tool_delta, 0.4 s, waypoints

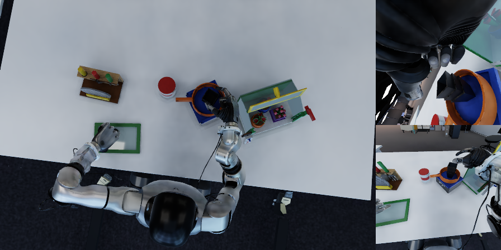R 82 1289 280, -79 35 51, -55 -2 -84, 51, tips -16 -65 136, -16 -130 133, 0 -81 80, 14 -82 76, 29 -85 72. L -292 1442 176, -25 92 31, 81 2 59, 53, tips -11 59 137, -13 126 133, -1 80 80, 14 84 74, 31 84 74. Camera 1461, 0 99 15, 100 0 0

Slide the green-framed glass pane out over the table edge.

R500500500500500500504t500500500i500500500 L503491505500499499499t500501500i500500500r500500500
